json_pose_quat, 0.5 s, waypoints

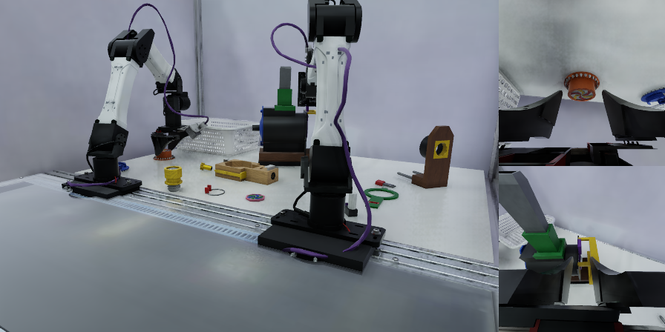R 499 -71 217, 90 43 -6, 43 -90 0, 36. L 358 434 32, 0 0 -100, -98 -22 0, 86. Camera -598 -497 284, 83 50 -23, 51 -86 0
{"right": {"position": [0.499, -0.071, 0.217], "rotation": [0.151, -0.710, -0.163, -0.669], "gripper": 0.036}, "left": {"position": [0.358, 0.434, 0.032], "rotation": [0.003, -0.781, 0.624, 0.000], "gripper": 0.086}}

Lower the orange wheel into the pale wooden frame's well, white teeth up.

{"right": {"position": [0.502, -0.070, 0.238], "rotation": [0.153, -0.688, -0.160, -0.691], "gripper": 0.037}, "left": {"position": [0.358, 0.435, 0.032], "rotation": [0.003, -0.782, 0.624, -0.001]}}
